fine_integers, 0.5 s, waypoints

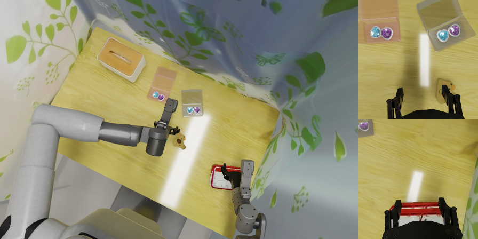R 369 -250 103, 58 21 -79, 34 -94 0, 69. L 407 72 100, 35 4 -94, 13 -99 1, 72. Camera 308 -30 1096, 14 7 -99, 43 -90 0
36913,-25042,10314,-28218,-5003,-9690,6866,40711,7209,10036,-30701,-2013,-5566,7205

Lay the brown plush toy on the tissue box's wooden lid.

35647,-25640,11514,-27970,-4984,-10313,6978,38174,1809,8036,-30498,-3222,-5062,7240
